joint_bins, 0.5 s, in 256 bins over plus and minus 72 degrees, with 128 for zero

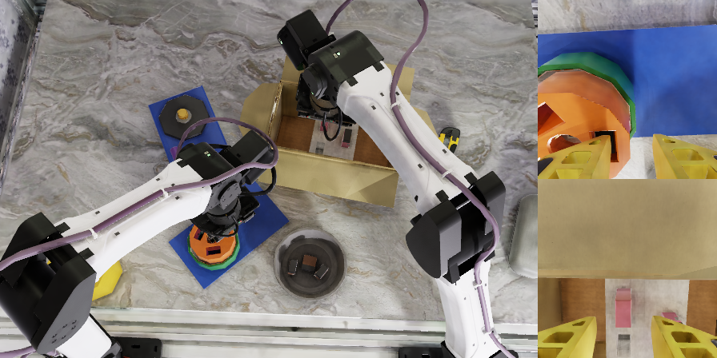R joints 33 127 127 -77 12 42, 415 -72 159, 28 -6 -96, -18 -98 1, 34. L joints -43 101 71 -59 0 -81, 233 95 71, 0 -1 -100, 64 -77 1, 25. Camera -3 -5 935, 35 3 -94, 4 -100 -2

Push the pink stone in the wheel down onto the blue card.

128 126 118 139 128 128 92 128 124 139 109 127 129 69
